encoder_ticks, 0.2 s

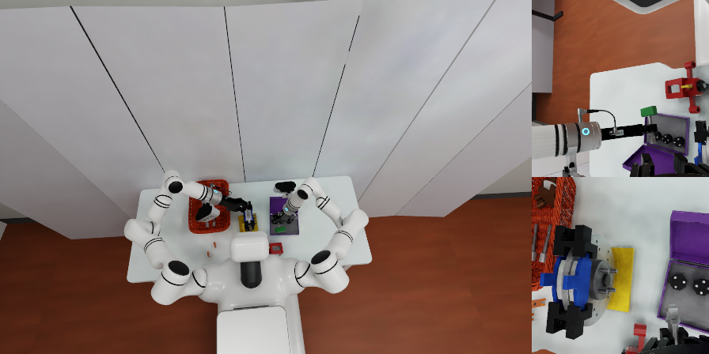R joints 43 87 -112 -92 75 89 35, 308 -123 146, -2 31 -95, 22 -92 -31, 10. L joints -49 -82 90 94 -100 -90 126, 304 22 332, -4 -71 -70, 0 70 -71, 30. Camera -178 -34 1420, 50 -3 -87, -7 -100 0
2538,3035,775,998,2898,3058,2450,10,1493,1120,3074,3119,908,1020,3480,30

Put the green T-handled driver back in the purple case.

2560,3040,696,1017,2849,3030,2216,0,1493,1120,3074,3119,908,1020,3480,29
